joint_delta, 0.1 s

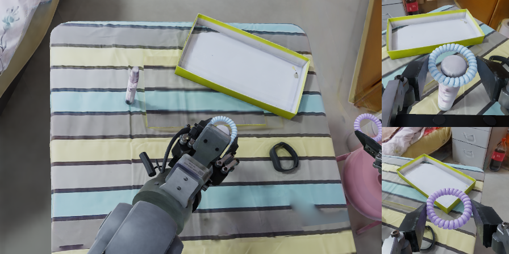R joints -112 38 36 120 40 -3 1, 369 -269 208, 80 33 -50, 38 -92 0, 53. L joints 78 -64 1 -114 -9 23 4, 384 -9 164, 67 -55 -50, -63 -78 2, 53. Camera 140 201 850, 34 -21 -92, -8 -98 19

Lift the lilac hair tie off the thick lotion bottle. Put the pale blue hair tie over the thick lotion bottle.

R500500500500500500500489 L496494507540506468502489
